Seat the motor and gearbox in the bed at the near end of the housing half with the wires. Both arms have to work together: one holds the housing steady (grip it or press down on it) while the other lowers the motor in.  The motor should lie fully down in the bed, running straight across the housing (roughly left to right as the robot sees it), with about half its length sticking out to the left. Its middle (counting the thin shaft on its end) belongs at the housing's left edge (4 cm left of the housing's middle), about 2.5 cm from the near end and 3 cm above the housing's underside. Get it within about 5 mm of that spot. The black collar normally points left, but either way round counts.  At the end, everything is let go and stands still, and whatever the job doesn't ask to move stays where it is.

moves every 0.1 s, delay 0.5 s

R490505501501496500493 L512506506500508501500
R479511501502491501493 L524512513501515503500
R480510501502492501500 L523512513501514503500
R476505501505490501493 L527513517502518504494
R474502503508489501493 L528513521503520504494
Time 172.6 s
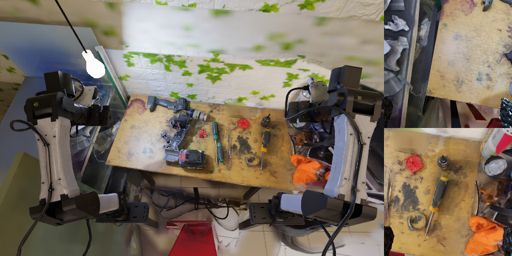C560 R589651350499589546600501500094 L411652350499590544600501500095

R477501502507490502500 L524512518502517504500
R474502503507489502492 L526514520502519504500
R471504505508487503492 L528514521503520504500
R474503503507488503500 L524511517503518504500
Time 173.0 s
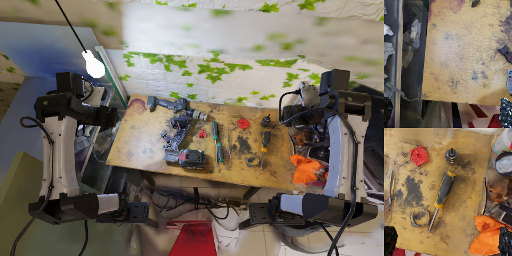C560 R584656350495590543600502507085 L418656352503590543599502488092

R473503503507488503493 L527514519503519504494
R470502505508487503493 L530514520503521504494
R473501503507488503500 L526512517503518503500
R472502503507487503492 L529515518502520503500
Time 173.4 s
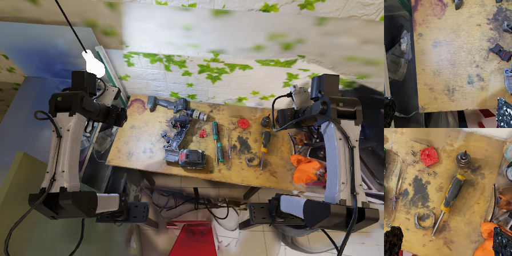C560 R577660349490589544599502517075 L426660358508590542595505470089

R471503504508487504492 L532515519502522503500
R473502503507488504500 L529512516502519502500
R472502503507487504493 L532514518502521502494
R470502504508487504493 L534512519504523502494
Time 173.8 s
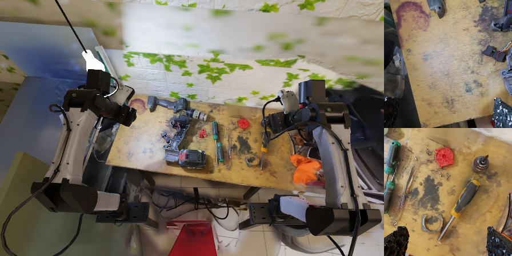C560 R570664349484588544596503528068 L434665363513590541588509453084

R473501503507488504500 L530508516503520501500
R471502503507487504492 L534509518503521501500
R470502504508487504492 L536507520504523501500
R473501502507488504500 L532502518505520500500
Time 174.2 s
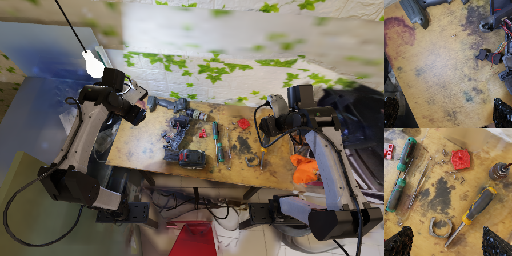C560 R563667350479587544593504536058 L441670367516591538579512440081

R471502502507487504493 L535504519505522500494
R470501504508486505493 L536505520504523500494
R473500503507488505500 L532502518504520500500
R471501503506487505492 L535506518504521500500
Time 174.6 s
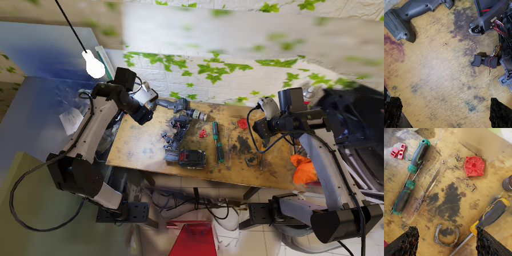C560 R556672350473586543588504547048 L448676372519592534566513426078

R468503504507486505492 L537508517503523501500
R472503503505488504500 L533504516503520500500
R471507503505487504493 L535508516503522500494
R469508505505486504493 L536511515502524500494
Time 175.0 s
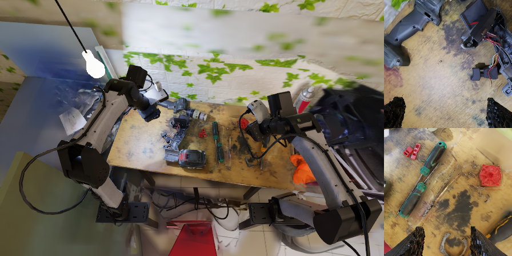C560 R549676350467585542583504556041 L457680377523592531550516415073

R472507503504488504500 L531507513502520500500
R470508503504487504492 L534512512501522500500
R467508504504486505492 L535515510500524501500
R472507503504487505500 L530511508500520501500
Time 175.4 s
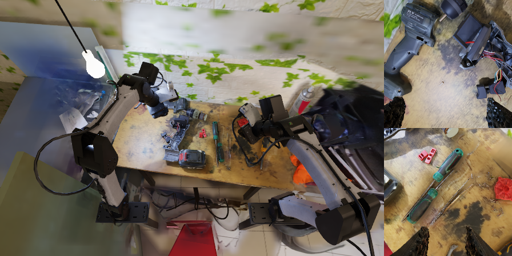C560 R542677350462582542577503564031 L465684382525593527535518408070

R470509503504486505493 L530517505499522502493
R468509503504485505493 L530521503498524503493
R471506502504487504500 L525516502498520502500
R470507502504487504494 L525522499496521502500
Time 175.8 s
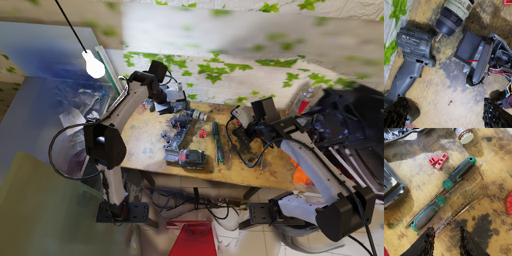C560 R536681350457581540571503571023 L472687388528593525519521404067

R472506501504488504494 L521523495495520503500
R471506501504487505500 L522522498496520503500
R478505501503490504500 L516518493495516502500
R481504500502491504493 L513516490494514502494
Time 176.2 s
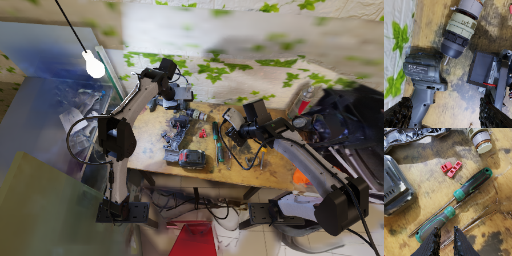C560 R528685350451580535561503579014 L481693396530592523498525403060

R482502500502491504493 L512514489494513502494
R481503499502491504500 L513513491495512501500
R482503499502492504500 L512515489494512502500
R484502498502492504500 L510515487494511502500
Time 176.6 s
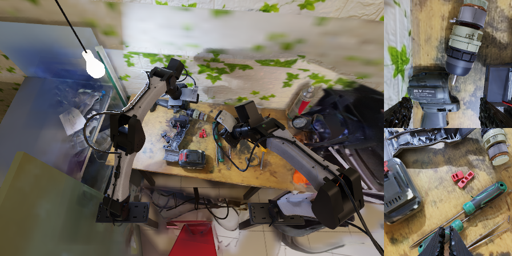C560 R522688351448579533554501584007 L487699399531593519483525405060

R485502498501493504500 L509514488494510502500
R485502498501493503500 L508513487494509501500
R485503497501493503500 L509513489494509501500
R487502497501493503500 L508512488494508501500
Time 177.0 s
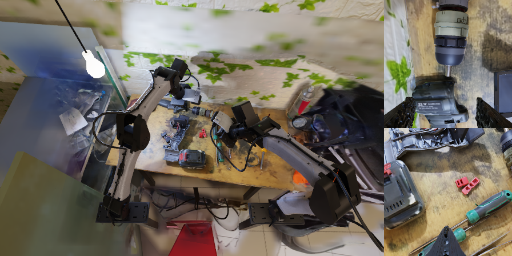C560 R519690351446578531550501586000 L489701400531594517474525407055

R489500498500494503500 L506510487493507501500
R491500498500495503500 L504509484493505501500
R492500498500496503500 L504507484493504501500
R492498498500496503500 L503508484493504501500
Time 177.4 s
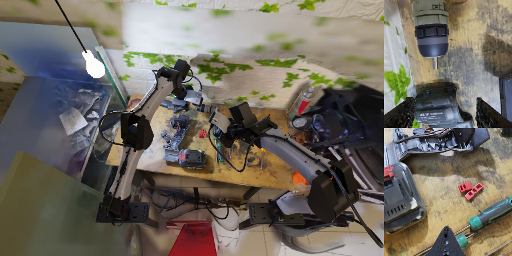C560 R517691351444577530548500588000 L491703401531594516469526409055

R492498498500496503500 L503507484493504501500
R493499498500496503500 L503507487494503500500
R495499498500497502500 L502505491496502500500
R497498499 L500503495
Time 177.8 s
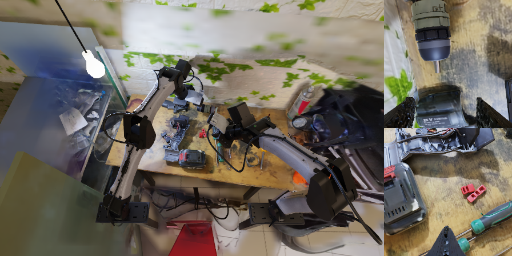C560 R516691351444577529546500589000 L492704402531594515466526409055

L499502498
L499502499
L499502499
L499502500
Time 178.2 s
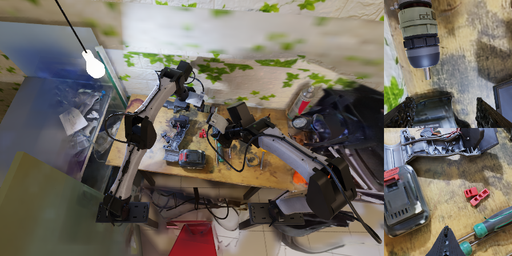C560 R514691351441576528544501590000 L493705399531595510463521409055

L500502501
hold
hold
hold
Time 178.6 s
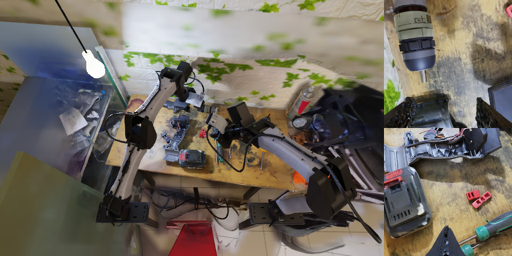C560 R514691350440575527543502590000 L493705398531595509463520409055

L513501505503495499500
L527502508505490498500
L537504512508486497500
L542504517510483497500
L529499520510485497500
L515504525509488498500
